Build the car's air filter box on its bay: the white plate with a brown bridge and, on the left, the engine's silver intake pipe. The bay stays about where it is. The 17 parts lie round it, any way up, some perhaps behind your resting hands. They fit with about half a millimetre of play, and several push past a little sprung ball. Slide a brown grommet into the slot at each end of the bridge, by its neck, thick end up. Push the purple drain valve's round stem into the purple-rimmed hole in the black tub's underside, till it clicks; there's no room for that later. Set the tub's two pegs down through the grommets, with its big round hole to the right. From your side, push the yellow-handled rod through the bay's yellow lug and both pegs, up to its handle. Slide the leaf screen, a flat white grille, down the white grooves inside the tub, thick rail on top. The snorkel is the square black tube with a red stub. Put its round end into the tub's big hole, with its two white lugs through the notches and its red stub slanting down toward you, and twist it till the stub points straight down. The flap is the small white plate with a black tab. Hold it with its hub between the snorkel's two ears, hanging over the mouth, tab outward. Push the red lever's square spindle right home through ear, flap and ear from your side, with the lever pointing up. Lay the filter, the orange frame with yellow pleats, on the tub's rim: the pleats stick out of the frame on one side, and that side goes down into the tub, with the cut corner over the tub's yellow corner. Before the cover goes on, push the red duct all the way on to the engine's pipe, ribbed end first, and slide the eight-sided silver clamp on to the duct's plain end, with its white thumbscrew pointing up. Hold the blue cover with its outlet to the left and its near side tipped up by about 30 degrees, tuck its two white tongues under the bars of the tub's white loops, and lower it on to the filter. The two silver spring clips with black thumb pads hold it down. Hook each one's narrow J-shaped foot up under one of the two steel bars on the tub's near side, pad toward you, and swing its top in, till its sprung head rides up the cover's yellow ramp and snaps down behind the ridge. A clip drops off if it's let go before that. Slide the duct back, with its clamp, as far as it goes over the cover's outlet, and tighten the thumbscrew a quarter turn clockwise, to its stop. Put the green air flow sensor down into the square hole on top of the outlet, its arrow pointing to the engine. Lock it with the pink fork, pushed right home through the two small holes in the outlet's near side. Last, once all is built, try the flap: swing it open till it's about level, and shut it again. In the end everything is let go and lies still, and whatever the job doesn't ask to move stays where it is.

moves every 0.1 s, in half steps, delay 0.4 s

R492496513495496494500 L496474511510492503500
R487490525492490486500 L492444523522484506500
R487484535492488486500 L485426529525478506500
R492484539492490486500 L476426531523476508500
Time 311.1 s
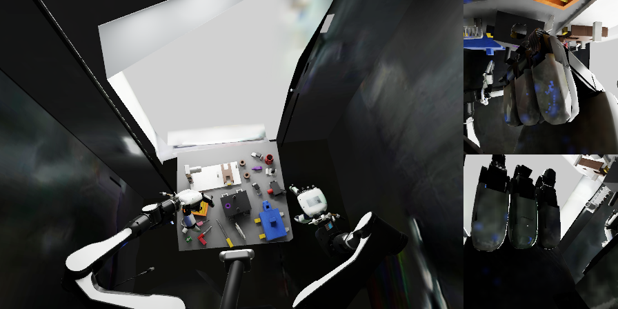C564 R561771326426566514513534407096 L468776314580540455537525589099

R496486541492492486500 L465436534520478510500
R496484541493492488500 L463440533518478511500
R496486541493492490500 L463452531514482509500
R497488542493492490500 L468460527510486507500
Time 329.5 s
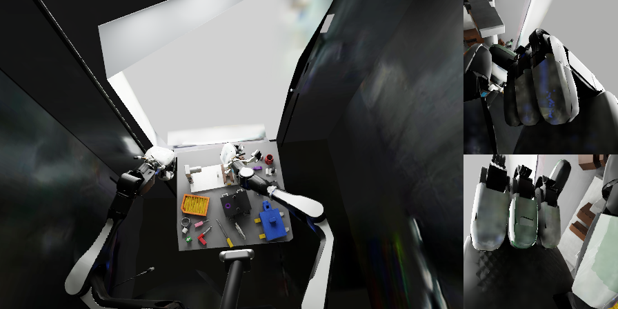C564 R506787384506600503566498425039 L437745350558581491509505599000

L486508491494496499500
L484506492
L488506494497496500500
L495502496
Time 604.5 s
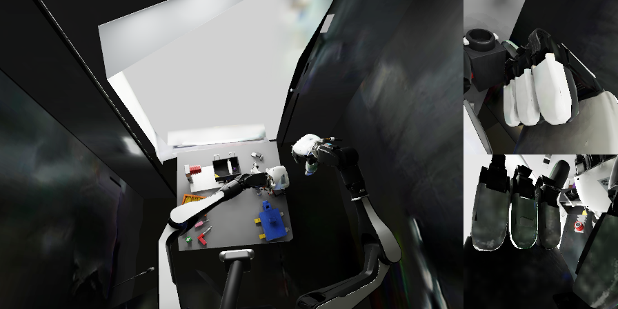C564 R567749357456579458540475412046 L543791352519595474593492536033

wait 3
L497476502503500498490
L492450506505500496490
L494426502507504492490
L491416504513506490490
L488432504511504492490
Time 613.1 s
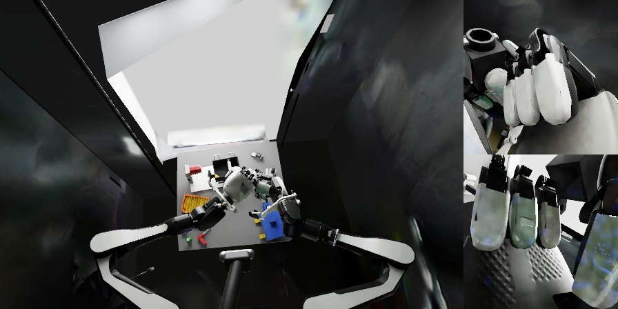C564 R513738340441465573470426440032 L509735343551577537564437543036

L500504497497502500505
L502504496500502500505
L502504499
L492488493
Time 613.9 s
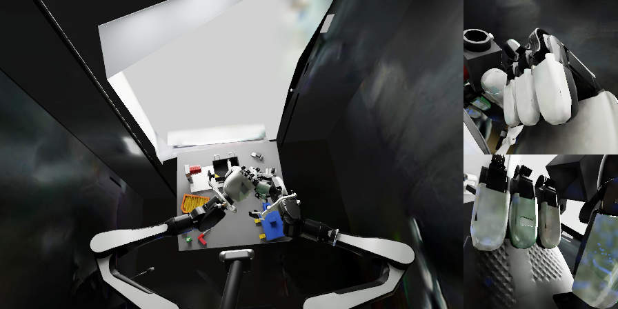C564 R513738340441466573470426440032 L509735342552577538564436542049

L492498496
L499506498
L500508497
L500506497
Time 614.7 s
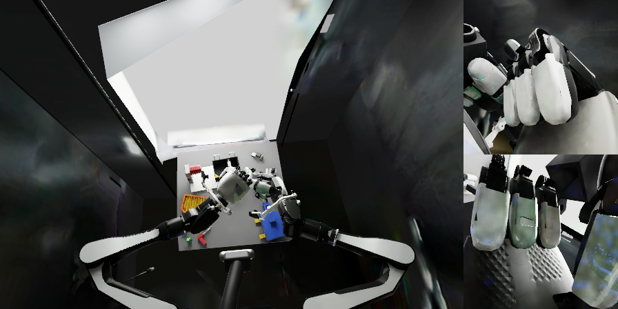C564 R513738340441466573470426440032 L504728340552576538564435542049

L500504497
L503504498
L502504499
L502504499
L500504497
L500504497
R496506528506494501490 L502504499
R492512556510486500490 L502504499
R495520574513480498490 L484500505490500500500
R497526575513478498490 L467496513483500500500
R497524560510482497490 L462492516484498499500
R501530557509482496490 L466510528480498500500
R500536560510476493490 L477532532474500502500
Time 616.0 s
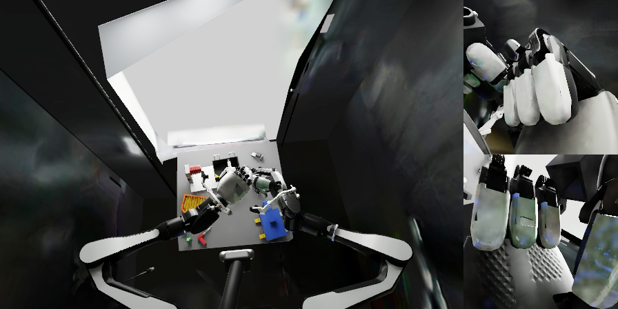C564 R513739349436462566474429434032 L504729339552578536565437543049

R500532550507480492490 L485530529478500501500
R503534548505482494490 L484540535478500501500
R502540546507478492490 L485554536474502502500
R502538539504480492490 L484550535479500506500
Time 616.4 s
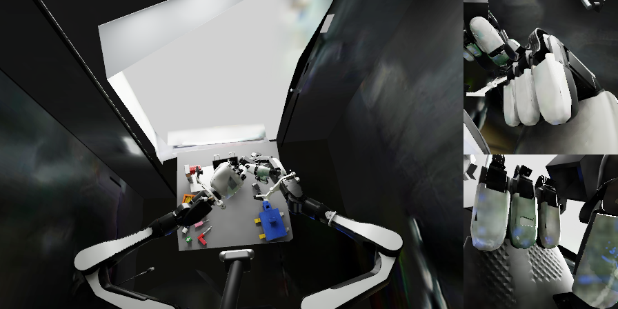C564 R513745360426460553482435426032 L498730343552582525564443552049

R505542534503480490490 L481550542479498506500
R505546534501478492490 L485554544474498502500
R505542526501482492490 L489548538477500502500
R504542522498482491490 L487548540478498501500
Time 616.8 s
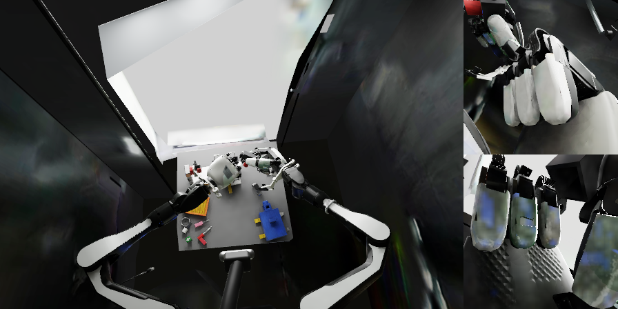C564 R514752369417463541488440421032 L494738350551585514564452560049

R502548519497478490490 L485554544476498498500
R502544516497482490490 L487548540479500498500
R502548509496480488490 L486548538477498492500
R501546504494478489490 L488548537474496489500
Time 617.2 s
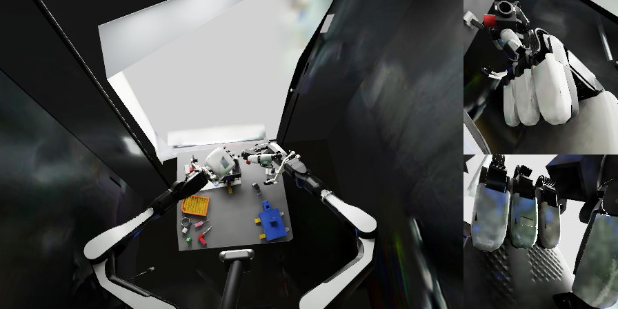C564 R516758374411466531494441419032 L492745356550587503564461567049

R501542502494480489490 L488544534477496492500
R499538498493482490490 L493524520488498497500
R498536494491482492490 L502508506
R497532492492484493490 L504500499
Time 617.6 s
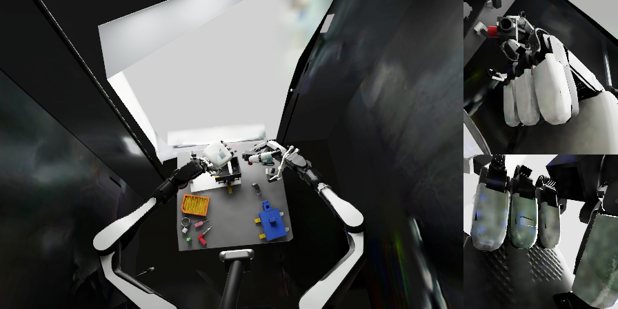C564 R517766377406473520500440420032 L489754364552585491562470572049

R495524494494488495490 L506500498
R493518490492490496490 L505500496
R492514489493490498490 L505500496
R492514489495488496490 L503500498
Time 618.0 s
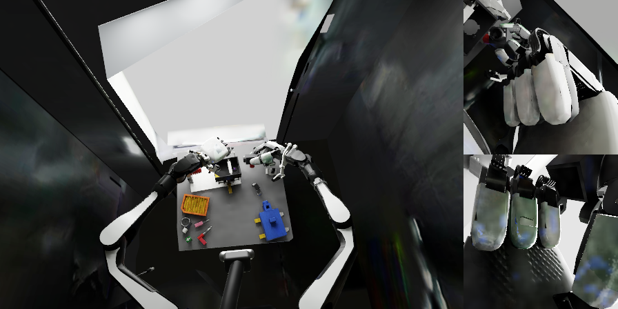C564 R518773376402481509506436423032 L486758368554583486559474576049

R493512490495490496490
R491510492493490498490
R492506493496494498490
R495504496
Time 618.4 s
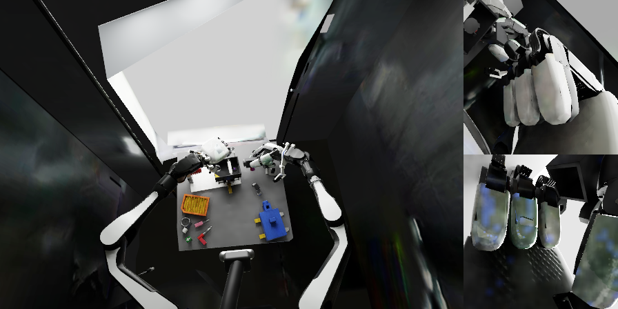C564 R518777374401484502510432427032 L487758368554583486560474576049

hold
hold
hold
hold
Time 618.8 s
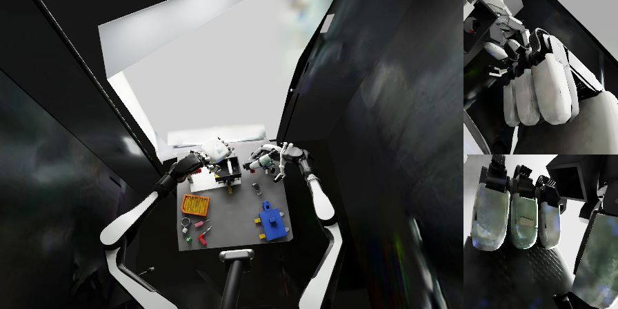C564 R517779373401487497511430429032 L487758368554583485560474576049

hold
R497498500
R493500498498504501490
R489498496
R488494497501500502490
R489492498
R494494502
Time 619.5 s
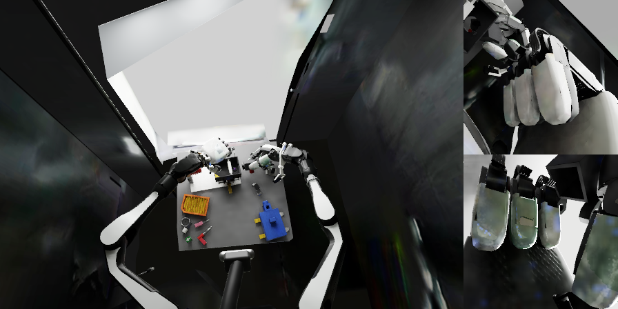C564 R516779373401486499511430429032 L487758367554583485560474576049

R497500500
hold
hold
hold
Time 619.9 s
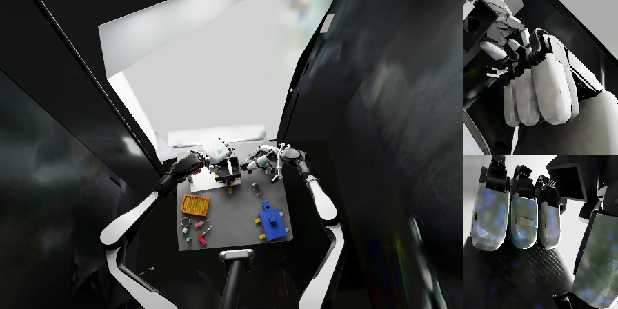C564 R514778372401485499511430429032 L487758367554583485560474576049

hold
R502506496
R502510493499500498490
R505510494
R503504498
hold
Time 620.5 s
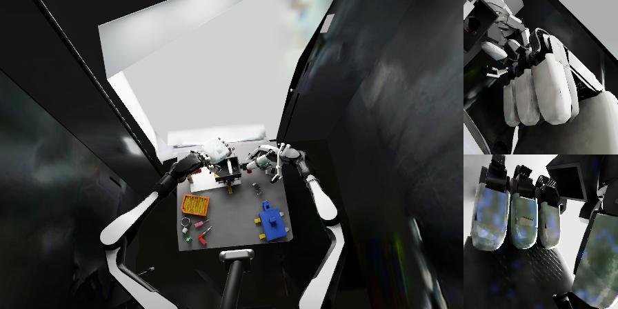C564 R514778372401485499511431429032 L487758367554583485560474576050

R501498502
R498498501
hold
hold
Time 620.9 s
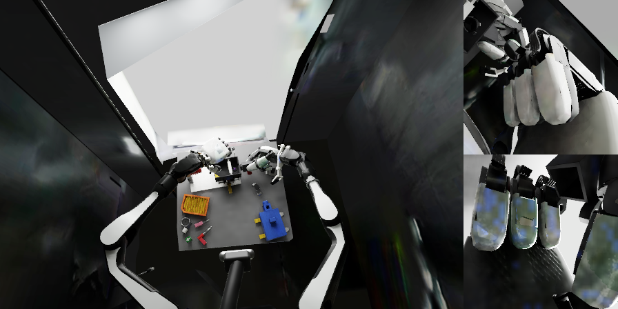C564 R514780371401486499511430429032 L487758367554583485560474576050

hold
hold
hold
R501492504503500500490
R502486509504502502490
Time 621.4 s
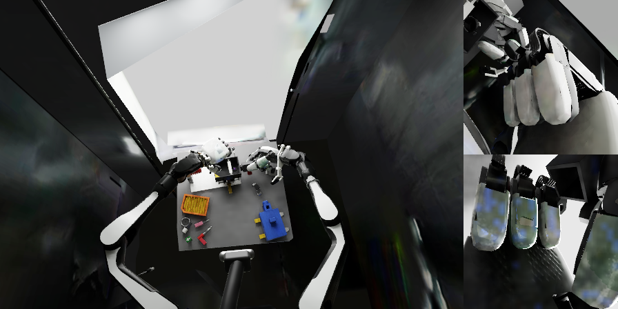C564 R514780371401486499511430429032 L487758367554583485560474576050

R502488509
R504494505
R502500499
R500504497
R500504497
hold
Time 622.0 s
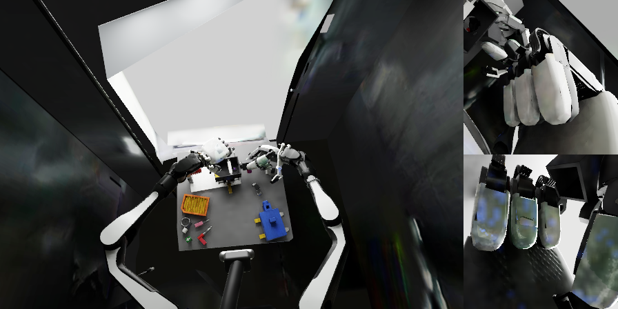C564 R514778372401485500511431428032 L487758367554583485560474576050

hold
hold
hold
hold
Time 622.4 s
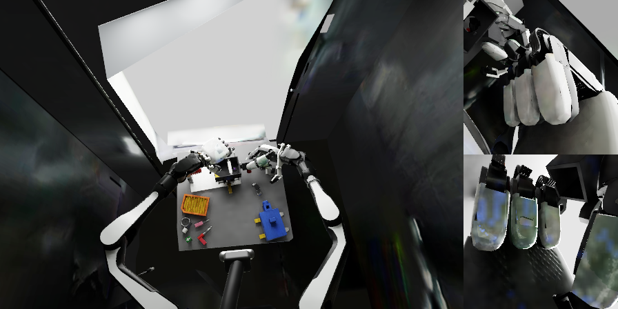C564 R514778372401485500511431428032 L487758367554583485560474576050

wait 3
R500506497497498500490
R502510493496498498490
R502512493495498496490
R498508494
R496504498
R496500498
hold
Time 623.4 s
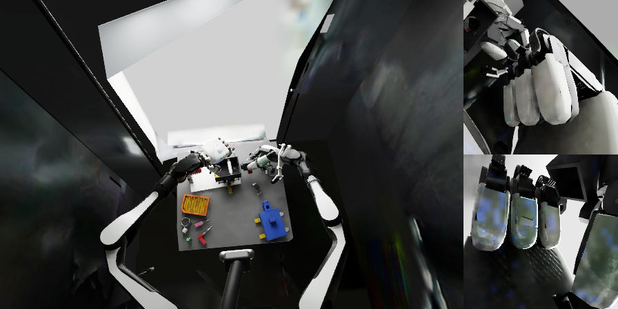C564 R515779372401486500510430429032 L487758367554583485560474576050

R498498501
R498496501
hold
R497496500
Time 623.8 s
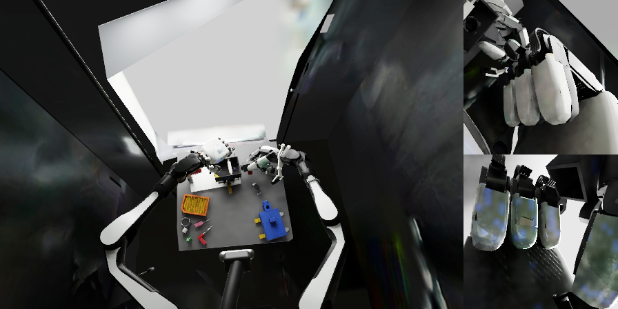C564 R515780371401487499510429430032 L487758367554583485560474576050

R497498500
R497498500
hold
hold
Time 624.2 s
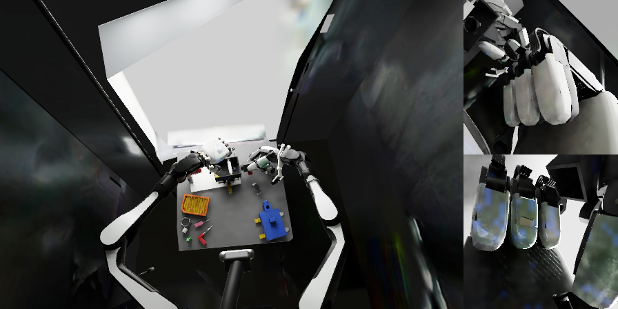C564 R515780371401487499510429430032 L487758367554583485560474576050

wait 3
R497494502501500502490
R498492504
R498492504502500503490
R498494504
R497496502503502500490
R498498501
hold
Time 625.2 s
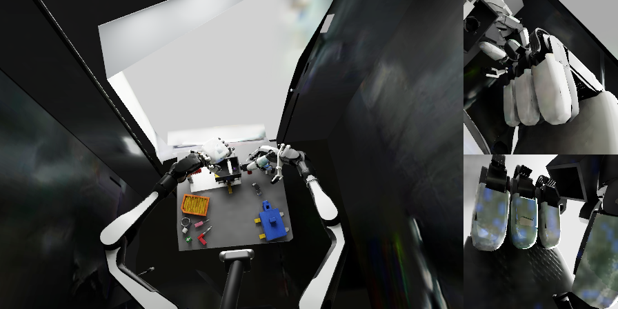C564 R514779372401486499511430430032 L487758367554583485560474576050

R503500500
hold
R503502500
hold
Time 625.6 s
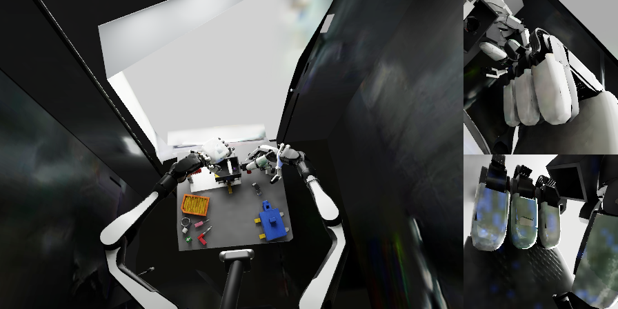C564 R513778372401485499511431429032 L487758367554583485560474576050

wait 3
R500504500
R499506498
R500506497
R500506497
R493502498
R490500497
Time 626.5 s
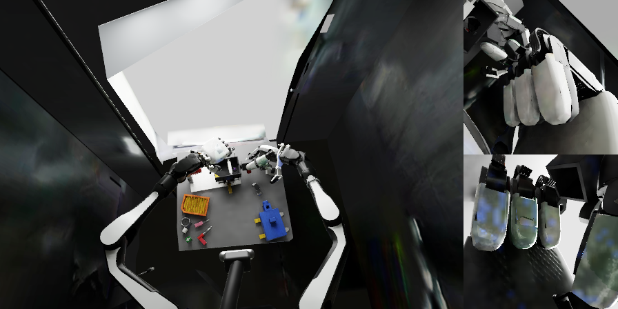C564 R514778372401485499511431428032 L487758367554583485560474576050

R486500495
R486500495
R488500497
R488500497
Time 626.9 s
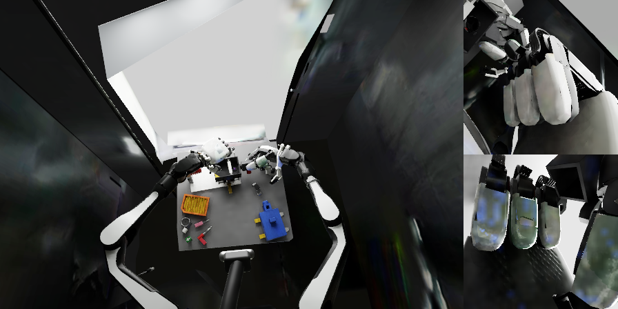C564 R513779372401485500510431428032 L487758367554583485560474576050

R490502497
R493502498
R493502498
R493502498
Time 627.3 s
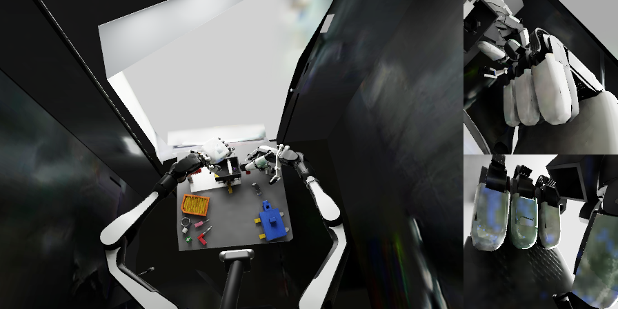C564 R513779371401486500510431428032 L487758367554583485560474576050

R493502498
R496502498
hold
hold
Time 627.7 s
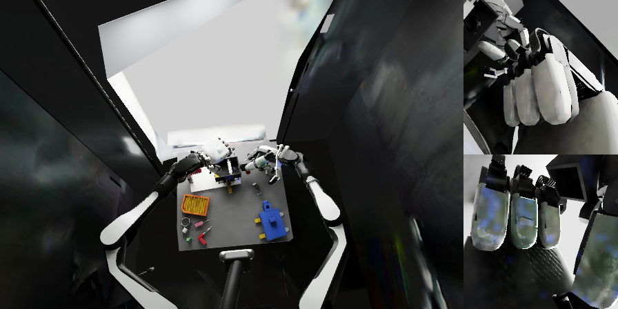C564 R512779371401486500510431428032 L487758367554583485560474576050

R494500499498498501507
R492498499
R493500498
R498500497
hold
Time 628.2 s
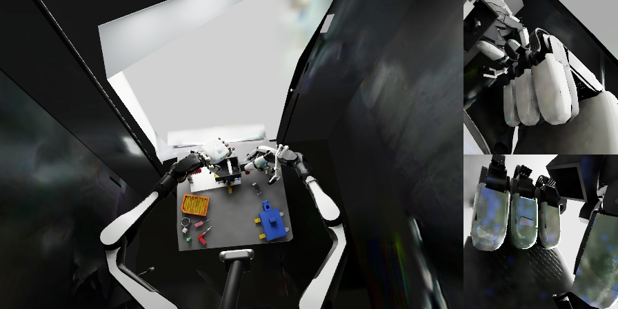C564 R512779371401485500510431429032 L487758367554583485560474576050

hold
hold
hold
hold
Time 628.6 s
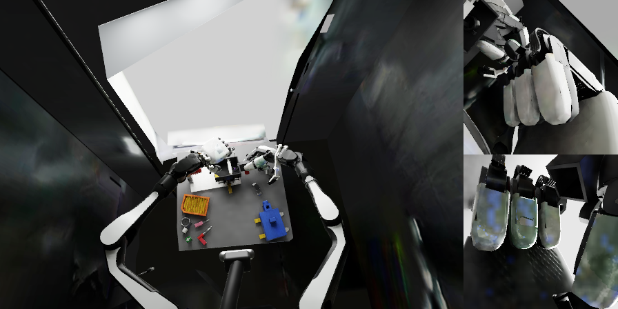C564 R511779371401485499511431429032 L487758367554583485560474576050

R500500500506500501500
R503500500508500501500
R503500500515500504500
R500500500521500504500
R501500502518504507500
R503500500515504506500
R503500500514502505500
R500498500512502503500
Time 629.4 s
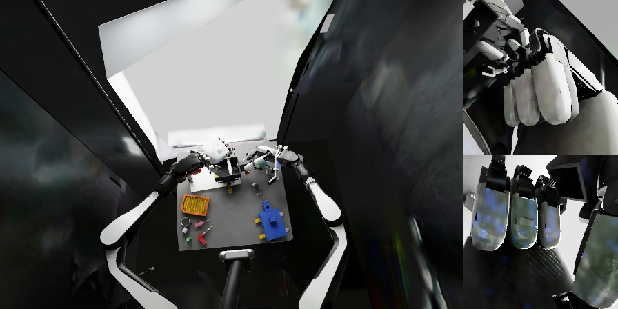C564 R511778371401484496513438423032 L487758367554583485560474576050

R500500500512502503500
R500500500512502503500
R500498500512502506500
R499498498512502506500
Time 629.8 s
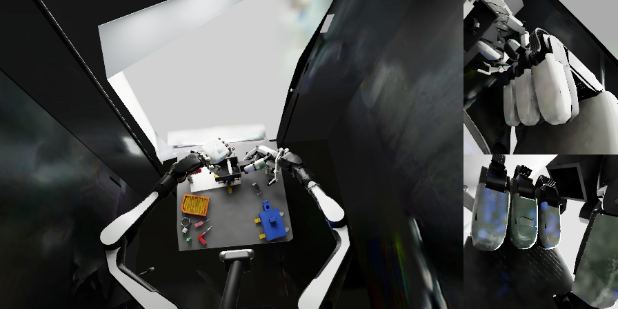C564 R511779371402482494514449415032 L487758367554583485560474576050

R499498498506502505500
R497498500
hold
hold
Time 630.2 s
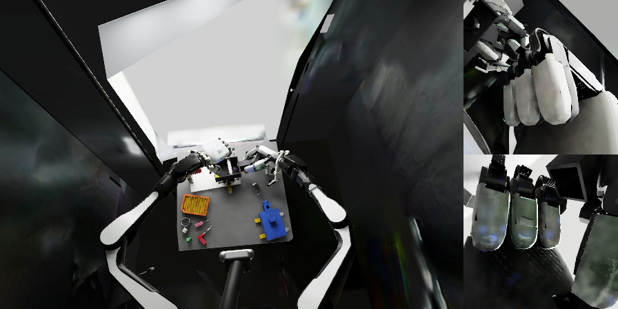C564 R511779371402481492515460410032 L487758367554583485560474576050

hold
hold
R499498498500500500528
R499500498500500500528
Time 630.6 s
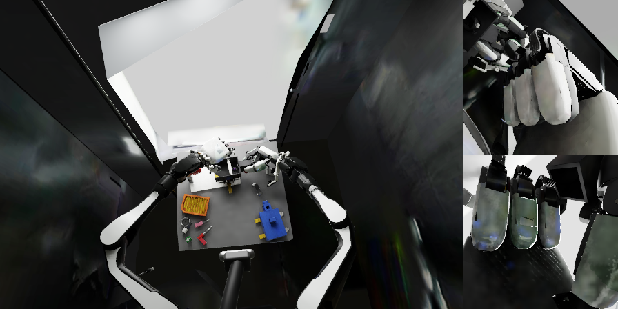C564 R511779371402480493515460410032 L487758367554583485560474576050

R500500500500500500518
R504502502499500498512
R504502502499500498508
R504502502502500499506
R502500503502500499506
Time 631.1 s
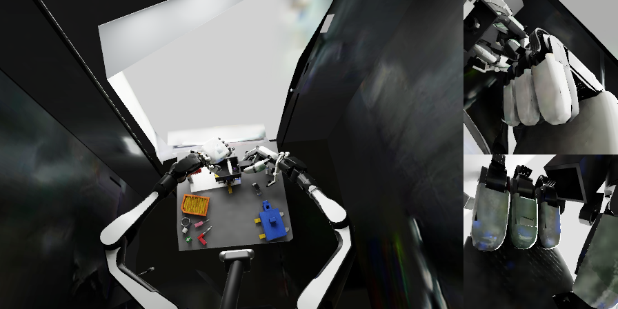C564 R511778371402479493515460410045 L487758367554583485560474576050

R501500502502500499505
R501502502500500497505
R519500506499502498505
R532498509500502497505
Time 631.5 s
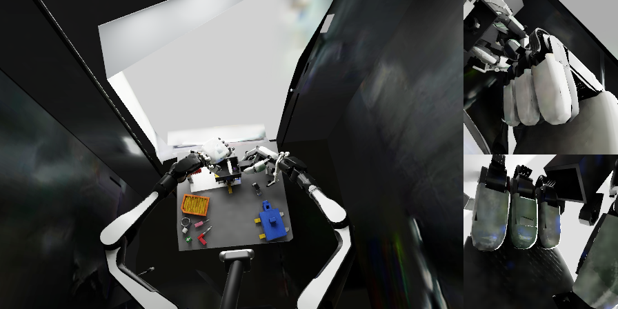C564 R511778371403479493516459410048 L487758367554583485560474576050

R536498511502502496505
R530502510502502496505
R526500508
R522500506
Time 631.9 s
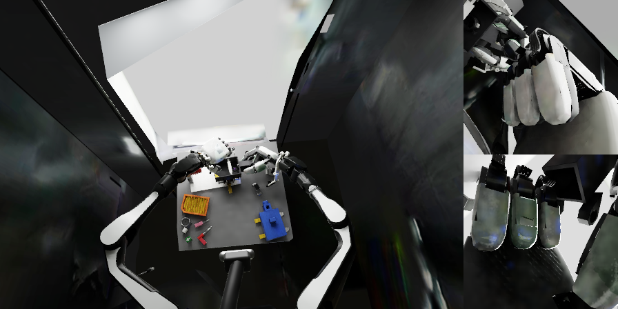C564 R511778371403478492517459410048 L487758367554583485560474576050

R522500506
R522500506
R522500506
R519500506
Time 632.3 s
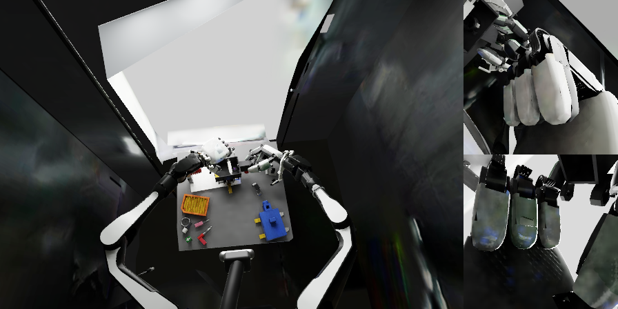C564 R516777372403479493516459410049 L487758367554583485560474576050

R511502504
R504500502
hold
hold
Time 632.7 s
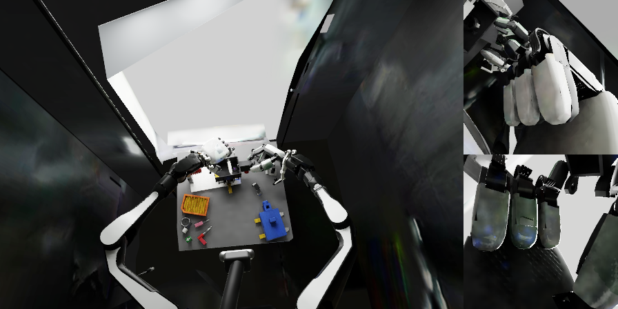C564 R518777373403479493516459410049 L487758367554583485560474576050

R505502504
R505502504
R504502502
hold
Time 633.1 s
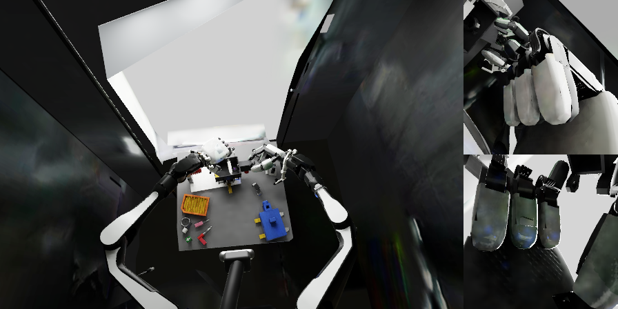C564 R518777373403479493516459410049 L487758367554583485560474576050

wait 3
R490482507504498502500 L473494491497500502500
R477466512505494504500 L446488481491498502500
R477468512505496504500 L448488487
R477468510507494502500 L436488488495494504500
R474468509506492501500 L428488481489492506500
R479472508506494501500 L442488483492496506500
R478464514508494501500 L438488484492492506500
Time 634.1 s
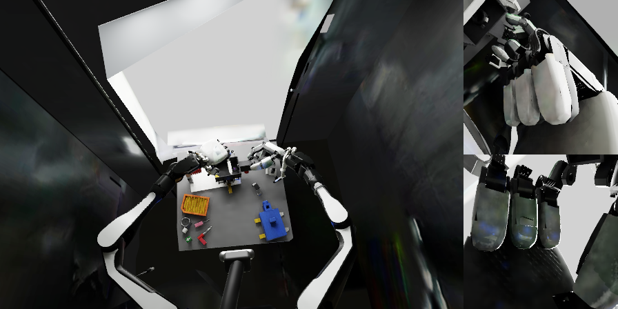C564 R516772375403478491517462409049 L483757364554582481561478576050

R475456517510494500500 L433488478486488505500
R476464515507496500500 L444490482492492506500
R473454518508494501496 L442488486494488505500
R468448521512494499500 L440488480489484506500
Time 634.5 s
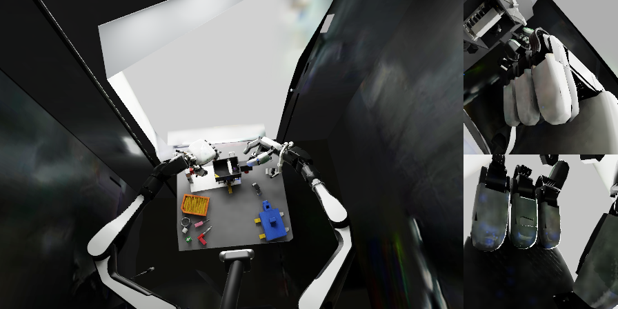C564 R513767376403479486521466408049 L472755361553582477557486581050

R470446523513494500500 L443490481490486507500
R466442521512494499500 L438490481492484506500
R466440521512494496500 L437490480490480503500
R469448519510494497500 L444490482491482504500
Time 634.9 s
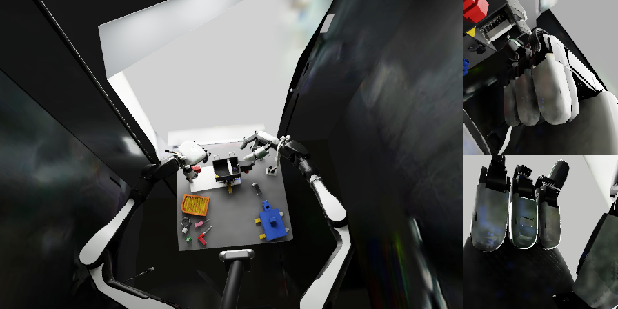C564 R509758380404481481524471407049 L461753357553581474550495586050

R471448515511492494500 L438490481491476504500
R470450510512490489500 L435488477490470503500
R472462496510488483500 L431488475492468503500
R475472487506486478500 L431490475494468502500
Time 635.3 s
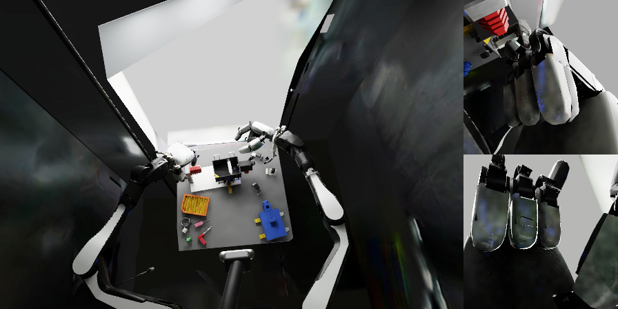C564 R504748384404483477526477406049 L452752354553581475540502591050

R492498476505484471500 L436490475496468501500
R505516471503484468500 L439490476497466500500
R513530468500486467500 L461494485498480501500
R519536468499488466500 L481500492500494503500
